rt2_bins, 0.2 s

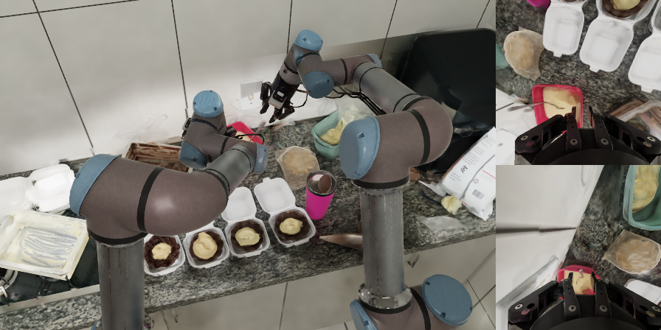R 721 -79 153, 6 34 -94, -89 -40 -21, 40. L 638 102 111, 27 -10 -96, -38 90 -21, 28. Camera -294 231 1214, 61 -15 -78, -23 -97 0

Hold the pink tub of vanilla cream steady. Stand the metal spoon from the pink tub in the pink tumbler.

0 129 133 114 128 128 127 138 132 126 113 128 128 128 175
